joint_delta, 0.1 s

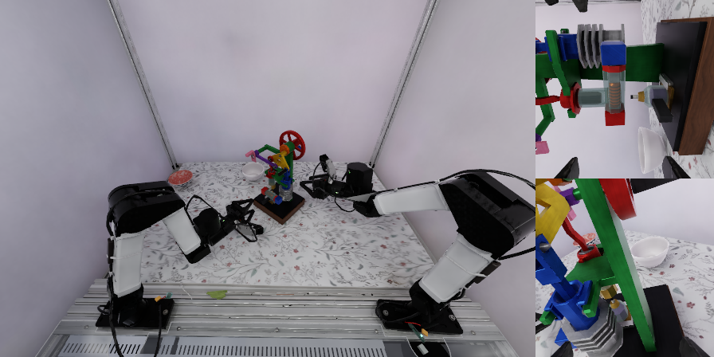R joints 28 95 44 37 -27 10, 383 -131 190, 59 78 -21, 73 -63 -28, 72. L joints -46 117 28 86 -4 91, 321 85 118, 75 -67 -3, -1 3 -100, 57. Camera -176 4 666, 77 2 -64, 1 -100 -2

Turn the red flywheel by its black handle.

R440536574433361610492 L491486494503487497501
